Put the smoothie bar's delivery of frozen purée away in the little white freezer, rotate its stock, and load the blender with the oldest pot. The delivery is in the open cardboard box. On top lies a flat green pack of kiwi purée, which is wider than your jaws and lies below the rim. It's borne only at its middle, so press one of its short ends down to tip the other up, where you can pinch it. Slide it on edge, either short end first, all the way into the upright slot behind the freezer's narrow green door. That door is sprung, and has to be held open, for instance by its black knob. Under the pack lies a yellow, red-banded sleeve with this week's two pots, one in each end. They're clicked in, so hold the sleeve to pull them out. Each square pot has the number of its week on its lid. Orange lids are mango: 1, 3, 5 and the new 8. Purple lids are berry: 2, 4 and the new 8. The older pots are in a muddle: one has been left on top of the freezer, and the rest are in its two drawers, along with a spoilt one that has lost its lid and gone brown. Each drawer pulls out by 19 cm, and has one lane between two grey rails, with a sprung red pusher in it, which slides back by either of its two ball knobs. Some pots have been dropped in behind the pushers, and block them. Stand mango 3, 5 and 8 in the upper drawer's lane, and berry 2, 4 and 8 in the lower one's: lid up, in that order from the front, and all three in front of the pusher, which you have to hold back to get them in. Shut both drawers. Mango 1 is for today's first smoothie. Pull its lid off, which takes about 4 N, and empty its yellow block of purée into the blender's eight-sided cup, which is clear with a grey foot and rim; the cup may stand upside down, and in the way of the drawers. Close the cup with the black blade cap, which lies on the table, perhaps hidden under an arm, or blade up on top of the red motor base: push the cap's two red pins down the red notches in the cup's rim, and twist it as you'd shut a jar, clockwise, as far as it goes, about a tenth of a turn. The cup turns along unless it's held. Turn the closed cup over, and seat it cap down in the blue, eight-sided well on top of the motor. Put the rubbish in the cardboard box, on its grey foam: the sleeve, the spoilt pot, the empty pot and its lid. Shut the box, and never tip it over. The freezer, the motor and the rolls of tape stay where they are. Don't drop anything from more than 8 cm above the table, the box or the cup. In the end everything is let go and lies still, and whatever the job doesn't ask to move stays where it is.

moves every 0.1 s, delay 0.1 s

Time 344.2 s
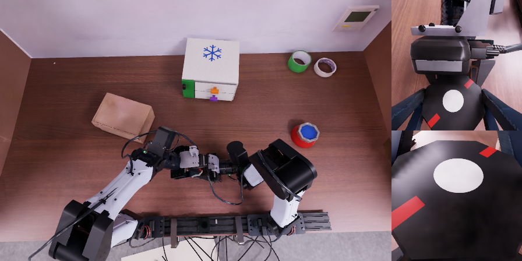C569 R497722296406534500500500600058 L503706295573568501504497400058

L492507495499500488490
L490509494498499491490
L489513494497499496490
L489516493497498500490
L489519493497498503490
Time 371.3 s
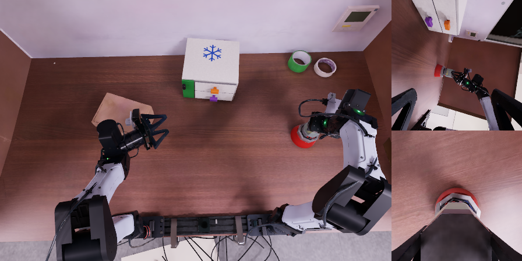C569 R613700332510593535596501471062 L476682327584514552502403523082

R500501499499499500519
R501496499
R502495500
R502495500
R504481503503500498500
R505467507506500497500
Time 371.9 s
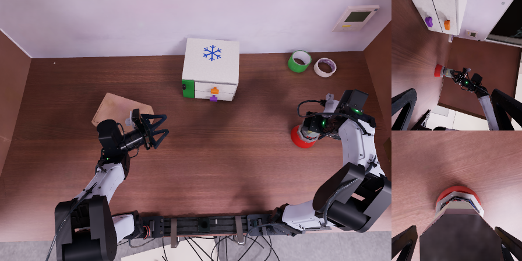C569 R612702331508594533596502471085 L476682327584514552502403523082

R507452509508500496500
R508441511510500495500
R506450505509500495500
R504464500508500495500
R503477495506500497500
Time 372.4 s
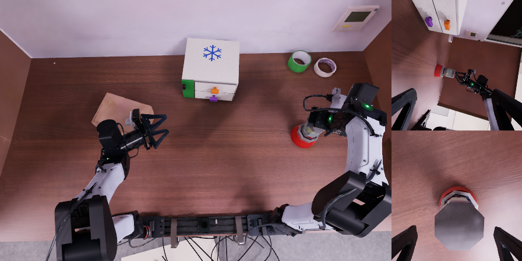C569 R612691331509593535596501471085 L476682327584514552502403523082

R503482494505501497500
R501486492504500498500
R500490490
R500492489
R501492490
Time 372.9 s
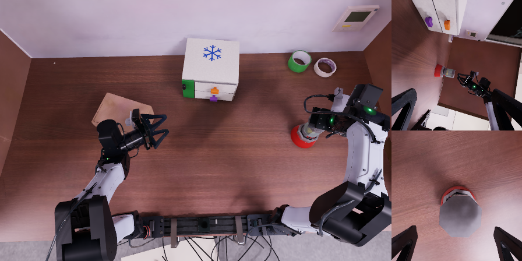C569 R611688329510592538596501472085 L476682327584514552502403523082

R502492493
R503493495
R504494496
R504494496
R504493497
R503493497
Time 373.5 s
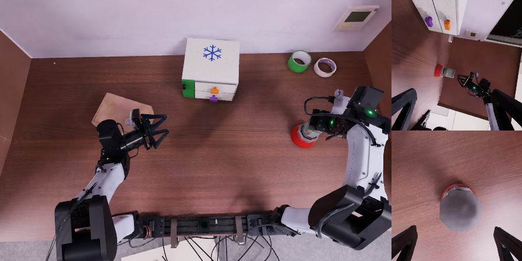C569 R611687328510592538596501472085 L476682327584514552502403523082

R503494498
R501497499
hold
hold
hold
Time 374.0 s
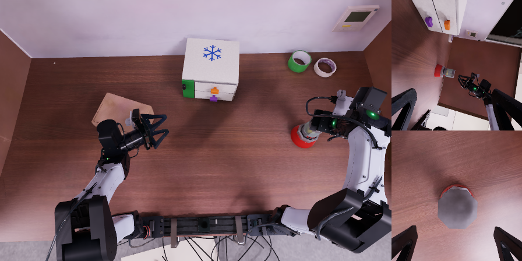C569 R612686327511591539596500472085 L476682327584514552502403523082

hold
hold
hold
hold
hold
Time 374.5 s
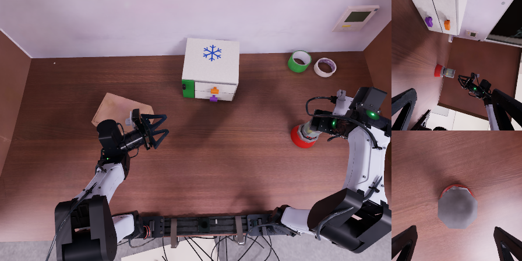C569 R612686327511591539596500472085 L476682327584514552502403523082

hold
hold
hold
hold
hold
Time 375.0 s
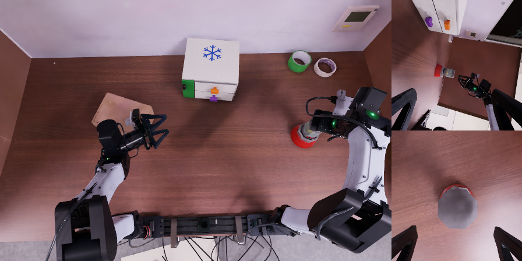C569 R612686327511591539596500472085 L476682327584514552502403523082

done
